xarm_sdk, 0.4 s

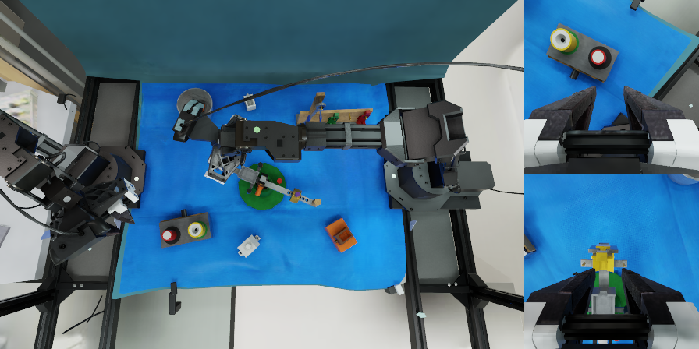R 27 111 169, 14 32 -94, 93 -37 1, 28. L -152 310 220, -36 -26 -89, -60 80 1, 30. Camera -167 21 772, 23 -2 -97, 0 -100 2
right.set_servo_cartesian([27.1, 110.9, 169.4, 179.3, -20.2, 68.7])
right.set_gripper_position(371)
left.set_servo_cartesian([-152.3, 309.5, 219.6, 179.4, -26.7, -143.1])
left.set_gripper_position(400)

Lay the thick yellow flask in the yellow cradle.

right.set_servo_cartesian([19.4, 54.2, 181.8, 179.7, -20.5, 72.6])
right.set_gripper_position(375)
left.set_servo_cartesian([-149.2, 289.5, 230.1, 176.9, -34.2, -145.5])
left.set_gripper_position(531)
